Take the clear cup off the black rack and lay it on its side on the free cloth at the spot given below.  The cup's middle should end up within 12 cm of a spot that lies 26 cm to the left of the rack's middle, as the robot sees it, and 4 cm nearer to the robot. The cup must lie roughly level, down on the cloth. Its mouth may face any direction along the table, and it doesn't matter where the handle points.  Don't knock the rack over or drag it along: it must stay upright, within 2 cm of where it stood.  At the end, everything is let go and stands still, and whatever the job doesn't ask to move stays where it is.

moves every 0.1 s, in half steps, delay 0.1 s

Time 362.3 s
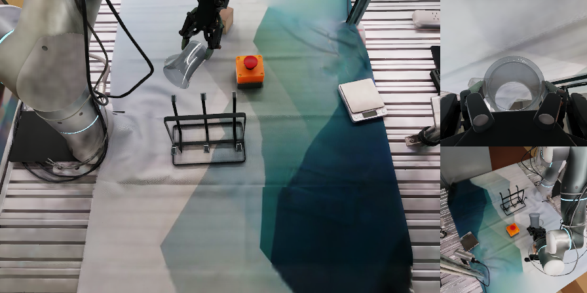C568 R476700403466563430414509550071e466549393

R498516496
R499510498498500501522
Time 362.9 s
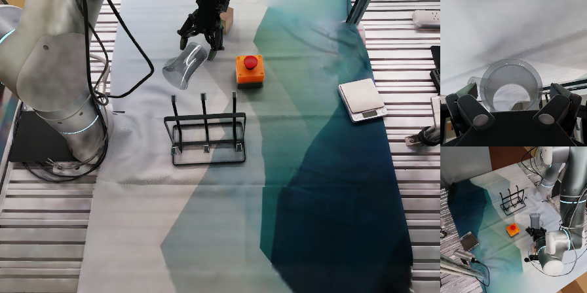C568 R476702402466563430414509550093e467551394

hold
hold
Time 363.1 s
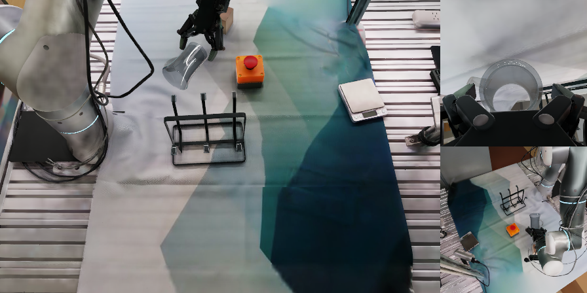C568 R476702402466563430414509550093e467551394

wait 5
R504490507
R508482514
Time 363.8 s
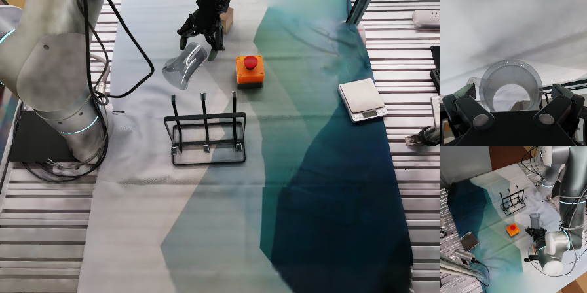C568 R476701402466562429414509550093e467551394

R509480520
R509476520
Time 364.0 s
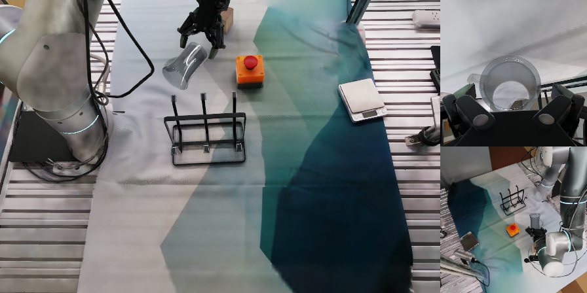C568 R477700403466562429414509550093e467551395

R508472518
R509472520
